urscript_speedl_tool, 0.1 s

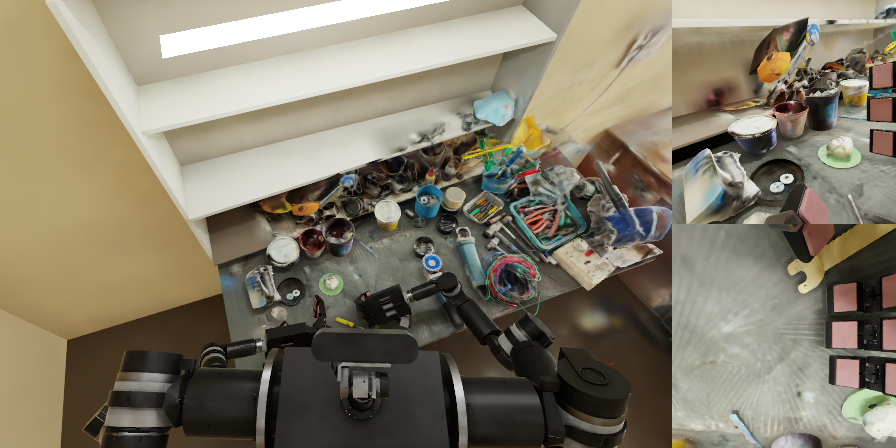R 148 1438 527, -12 88 -45, -82 17 55, 46, tips -24 92 160, -30 138 166, -34 159 141, -32 180 116. L -181 1299 451, 20 95 22, -68 30 -67, 88, tips -26 -96 160, 4 -189 194, -3 -211 167, -4 -228 136. Camera 1467, -2 84 55, 100 2 0

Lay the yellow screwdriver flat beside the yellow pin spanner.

speedl(in_tool([0.050, -0.017, -0.132, 0.25, 0.06, 0.61]), a=5) # right
rq_move(151) # right
set_thumb([0.000, 0.000, 0.000]) # right
set_index([-0.006, -0.012, -0.011]) # right
set_middle([-0.007, -0.013, -0.010]) # right
set_ring([-0.007, -0.013, -0.010]) # right
speedl(in_tool([0.093, 0.025, 0.056, -0.04, 0.47, -0.65]), a=5) # left
rq_move(62) # left
set_thumb([0.000, 0.000, 0.000]) # left
set_index([0.053, -0.040, 0.027]) # left
set_middle([0.055, -0.048, 0.030]) # left
set_ring([0.050, -0.046, 0.026]) # left
